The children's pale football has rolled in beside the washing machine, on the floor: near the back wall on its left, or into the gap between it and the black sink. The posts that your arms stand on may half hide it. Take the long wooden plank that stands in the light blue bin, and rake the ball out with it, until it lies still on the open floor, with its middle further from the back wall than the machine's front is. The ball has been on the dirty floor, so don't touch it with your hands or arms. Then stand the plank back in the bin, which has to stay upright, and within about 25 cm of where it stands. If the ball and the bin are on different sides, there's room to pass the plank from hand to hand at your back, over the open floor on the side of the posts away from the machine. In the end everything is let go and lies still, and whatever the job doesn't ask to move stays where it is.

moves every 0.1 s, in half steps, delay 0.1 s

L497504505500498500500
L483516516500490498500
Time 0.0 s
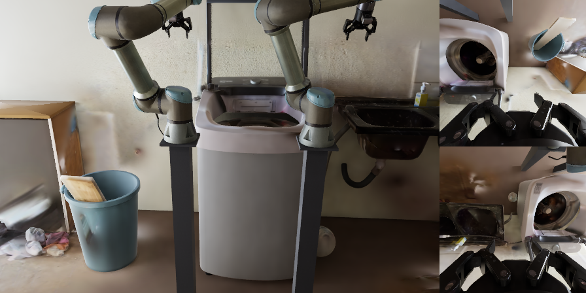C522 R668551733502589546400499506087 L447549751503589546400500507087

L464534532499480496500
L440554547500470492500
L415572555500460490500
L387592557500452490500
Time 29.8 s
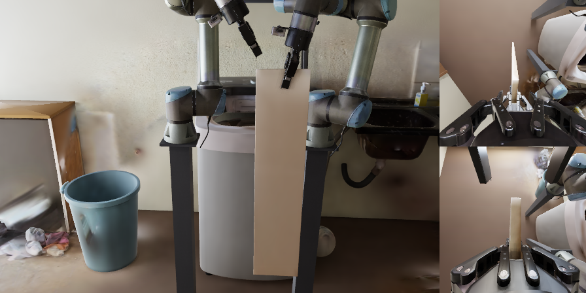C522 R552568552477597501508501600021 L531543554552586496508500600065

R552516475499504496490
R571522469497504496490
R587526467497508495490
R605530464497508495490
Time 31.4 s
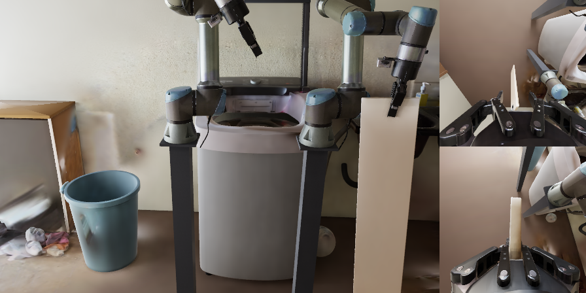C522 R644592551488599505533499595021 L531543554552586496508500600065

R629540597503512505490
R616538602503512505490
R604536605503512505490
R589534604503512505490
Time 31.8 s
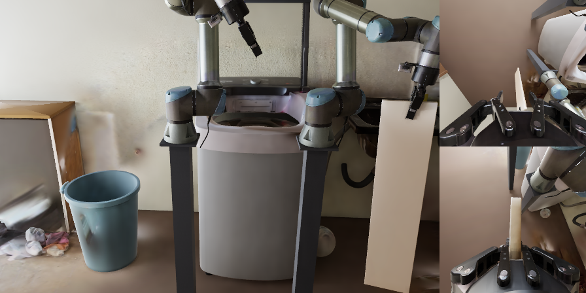C522 R667599568486599508540498592021 L531543554552586496508500600065

R575532603501510506490
R561528595501508506490
R549524586499508506490
R538522574501508506490
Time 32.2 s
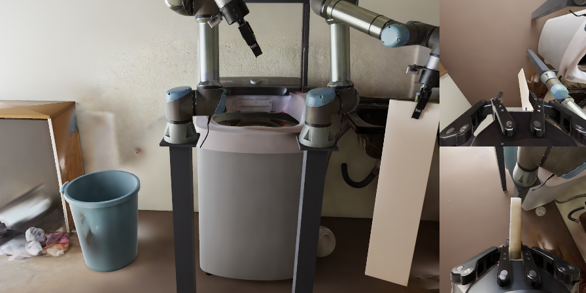C522 R681604586483598510546499589021 L531543554552586496508500600065

R527518562499506506490
R518512545
R511508530
R503504514
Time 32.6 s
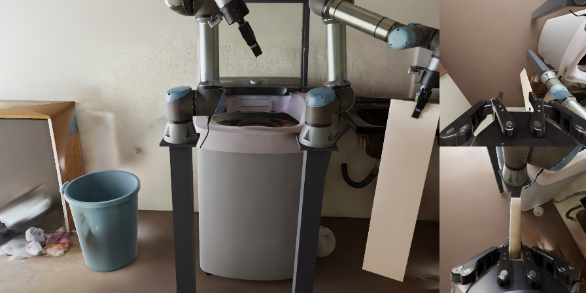C522 R686607596481598510549500587021 L531543554552586496508500600065

R501502504
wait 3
R501502506
R509506514500502500490
R521512530498504500490
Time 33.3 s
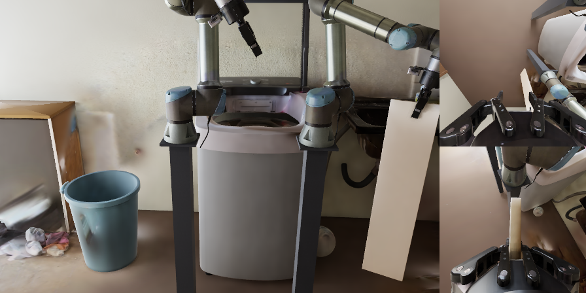C522 R686607598480598510549500587021 L531543554552586496508500600065

R533522548498506498490
R541528567497508496490
R546532584497508496490
R550536600495510497490
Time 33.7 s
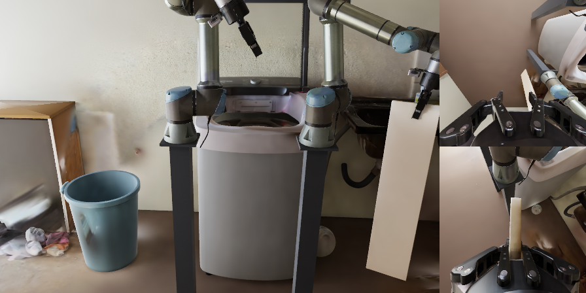C522 R692611607482598509552501585021 L531543554552586496508500600065

R547542617495510497490
R544544632497512495490
R537546647497512495490
R527548658499514496490
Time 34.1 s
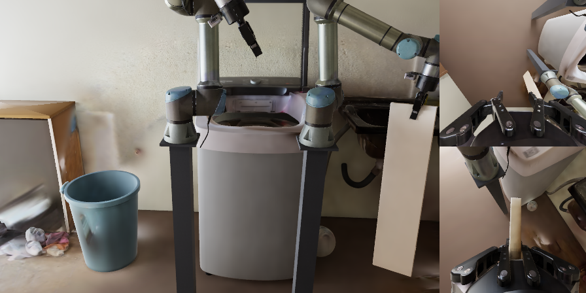C522 R701618628486599508558502581021 L531543554552586496508500600065

R513550667499514496490
R498550674501514496490
R483550679501514496490
R466548679502516498490
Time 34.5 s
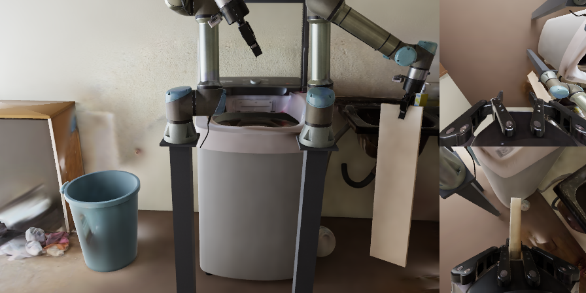C522 R703627659489599508565501576021 L531543554552586496508500600065

R449546676504516499490
R434544669504514501490
R420542662504514501490
R409540650505514503490
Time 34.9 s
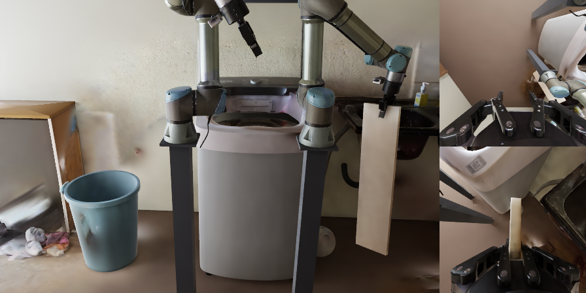C522 R694635691491599511572499569021 L531543554552586496508500600065

R402536635505514503490
R398532620505512503490
R395530604503510504490
R398526589503508505490
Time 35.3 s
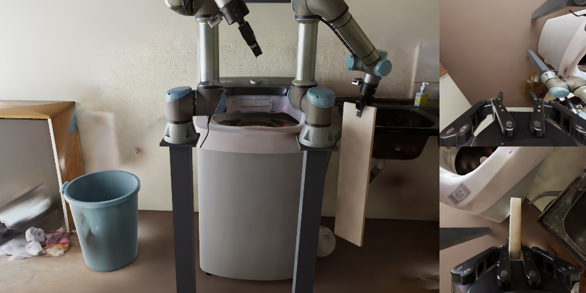C522 R676641715490598515578498563021 L531543554552586496508500600065

R407522573503508505490
R418518558503508505490
R431516543503506504490
R447512530
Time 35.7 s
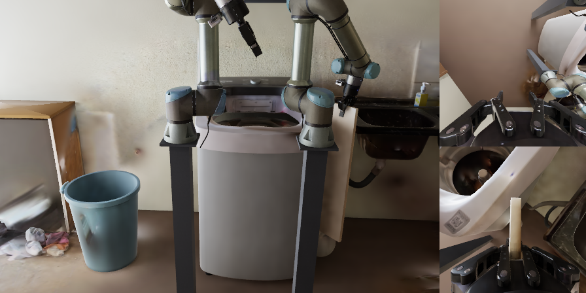C522 R660645728488598517581499559021 L531543554552586496508500600065

R467506517500502502490
R486502509
R495502503
hold
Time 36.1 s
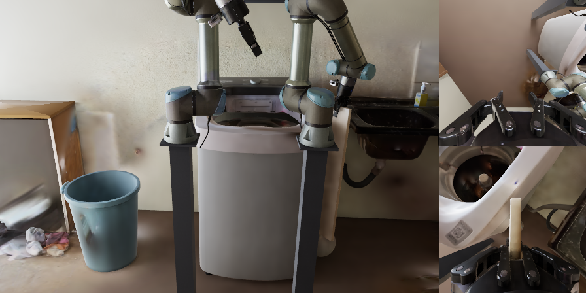C522 R654646730487598518581500558021 L531543554552586496508500600065

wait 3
R504500509502494500490
R512496530504480499490
R525494562507458496490
R534494591509440494490
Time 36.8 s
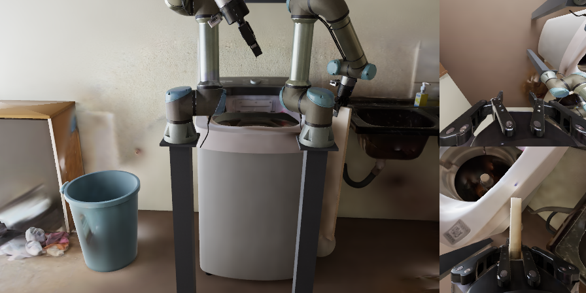C522 R655646734486597518577499564021 L531543554552586496508500600065

R536500613511428494490
R532504624513424493490
R523512626513424493490
R514514616513430493490
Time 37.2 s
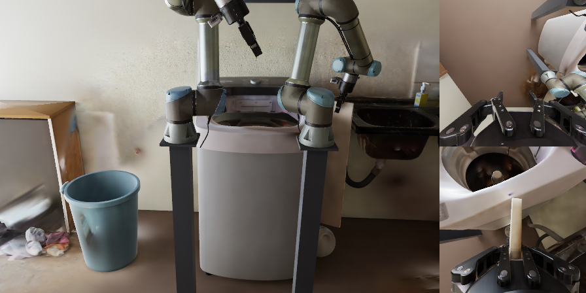C522 R662646754482597518542491590021 L531543554552586496508500600065

R508514594509444494490
R503510561505464497490
R499506527502484500490
R499502504
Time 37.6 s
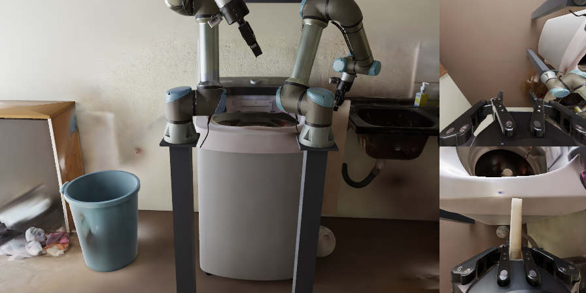C522 R663649769480596517511485598021 L531543554552586496508500600065

hold
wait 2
R504512501
R509550504502498500490
R513602505504494499490
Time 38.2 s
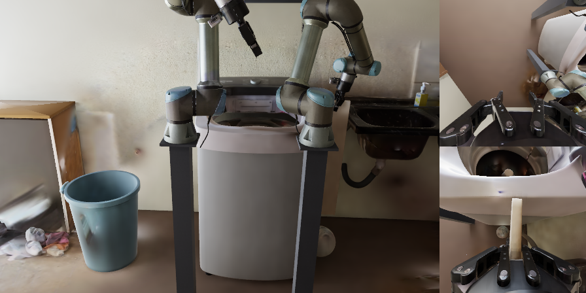C522 R663650770479596517510485598021 L531543554552586496508500600065

R512646499504492499490
R506668491504492501490
R498672482504492501490
R489660476506492501490
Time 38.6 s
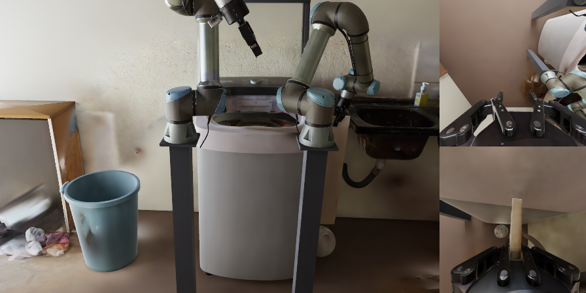C522 R665676769479596519505482598021 L531543554552586496508500600065

R484630475504492499490
R488584480
R492538491
R497510496
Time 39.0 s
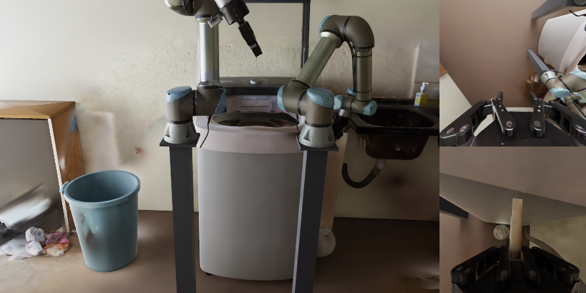C522 R663697766478595520501480598021 L531543554552586496508500600065

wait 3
R500498492
R499494484498500502490
R499490474494500501490
R501488473492500502490
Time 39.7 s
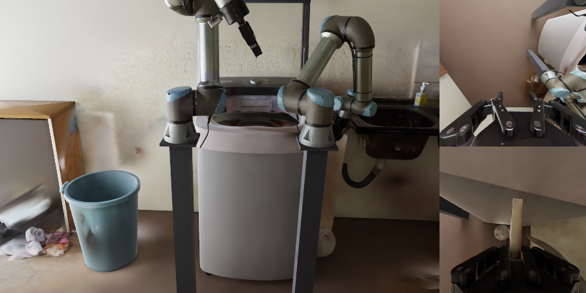C522 R663697764477595519501480598021 L531543554552586496508500600065

R501490467492500500490
R501490467492500500490
R499490467492500500490
R500490469490500500490
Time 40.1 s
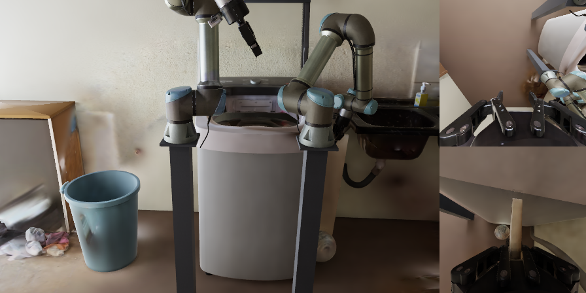C522 R662695758477596514501485599021 L531543554552586496508500600065

R499492467490500500490
R501492465490500500490
R501494465492500500490
R499494467492500500490
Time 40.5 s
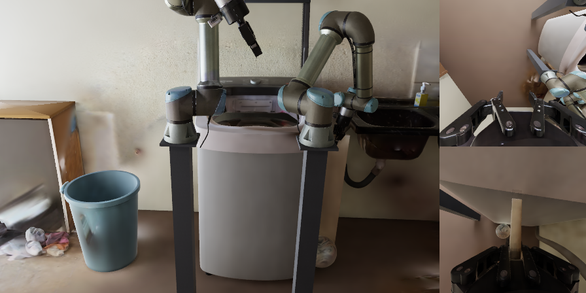C522 R662694752477597508501492600021 L531543554552586496508500600065

R499494467492500500490
R499496465490500500490
R501498465490500500490
R499498465490500500490
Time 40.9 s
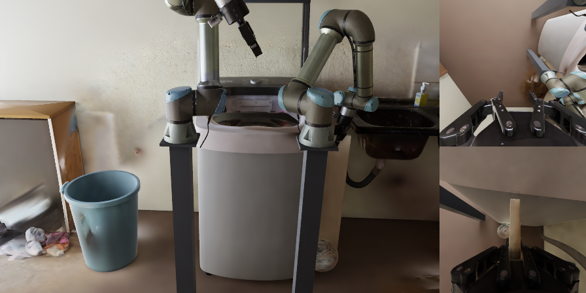C522 R662694747477597503501497600021 L531543554552586496508500600065

R498500464490500500490
R498500464490500500490
R498502464490500500490
R498502464490500500490
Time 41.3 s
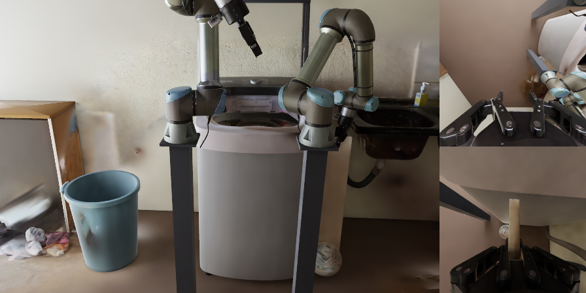C522 R662694741477597498501503600022 L531543554552586496508500600065

R498504464490500500479
R501504465490500500479
R501504467490500500480
R501504465490500500490
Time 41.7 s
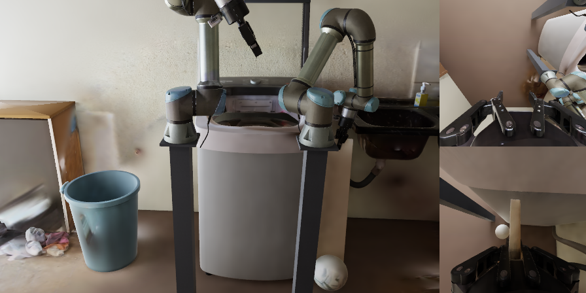C522 R662694735477597492501509600021 L531543554552586496508500600065

R499506465490500500490
R497506466490500500490
R497508466490500500490
R496510464490500502490
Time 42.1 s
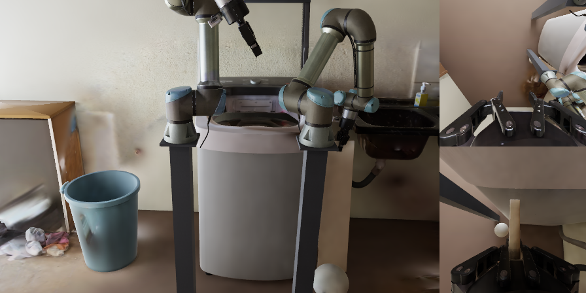C522 R662695729477596486501515599021 L531543554552586496508500600065

R497512466492500502490
R497512466492500500490
R497512466490500500490
R499512465490500500490
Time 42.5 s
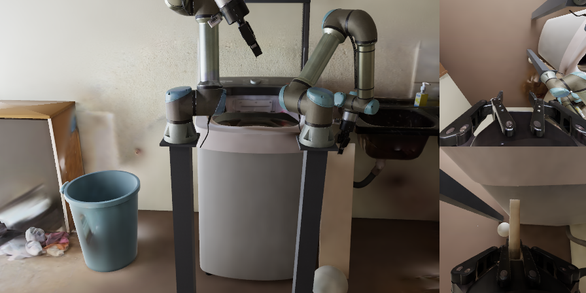C522 R662697723477596482501519598021 L531543554552586496508500600065

R497514466490500502490
R497514466492500500490
R498486470496500501490
R499460474502500500490
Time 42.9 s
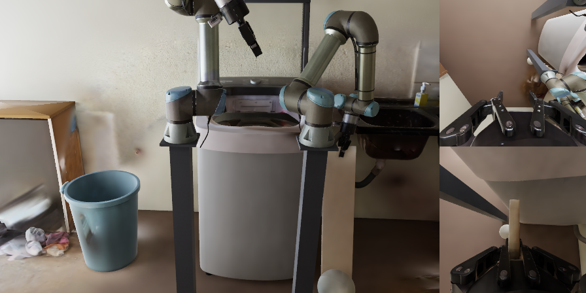C522 R661699718477595477501524597022 L531543554552586496508500600065

R501420473510500500490
R500402469514500499490
R499388467516500501490
R499390467516500501490
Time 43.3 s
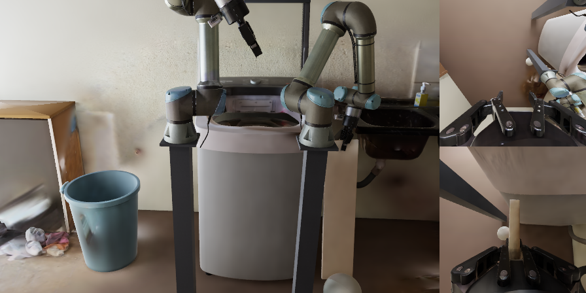C522 R661685713477596483501518598021 L531543554552586496508500600065

R499390467516500501490
R499390467516500501490
R499390467516500501490
R499392467516500499490
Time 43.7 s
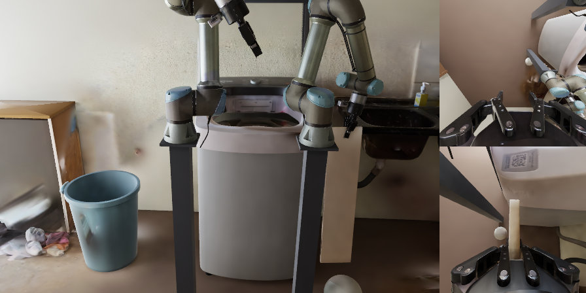C522 R661665707477597493501507600021 L531543554552586496508500600065

R501414475512500499490
R500436482508500500490
R498470490
R499486496
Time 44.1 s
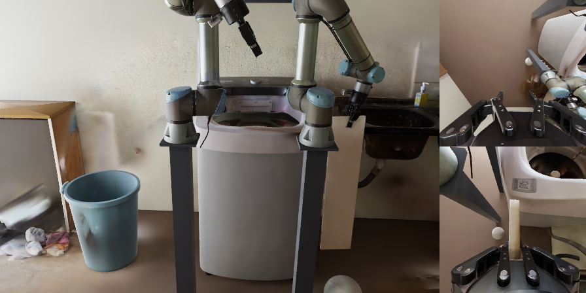C522 R661651703477597500501500600021 L531543554552586496508500600065

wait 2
R504498497
R514496489502500498490
R530490477502498498490
R547484463501496496490
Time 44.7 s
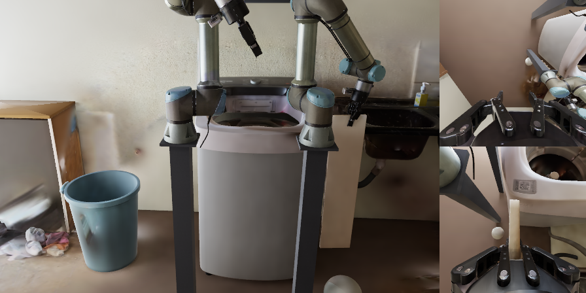C522 R662649702477597501501499600021 L531543554552586496508500600065

R561478448501496496490
R571474432503494495490
R578470416503494493490
R581466401503492493490
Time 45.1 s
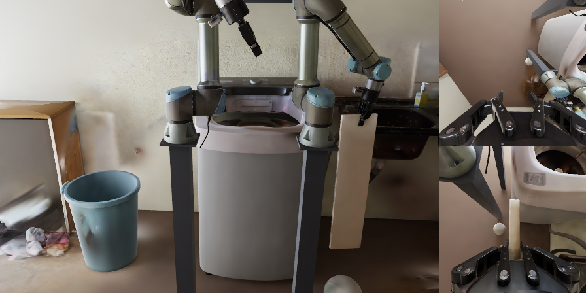C522 R673646692480598502498498600021 L531543554552586496508500600065

R580460383501494494490
R576456367501492494490
R569452351499492494490
R558448339499490494490
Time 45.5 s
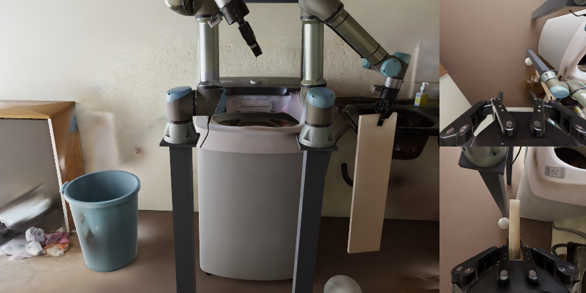C522 R688639670484599502493497600021 L531543554552586496508500600065

R543444327497490495490
R525442319497490496490
R510440314495490497490
R491438312496490499490
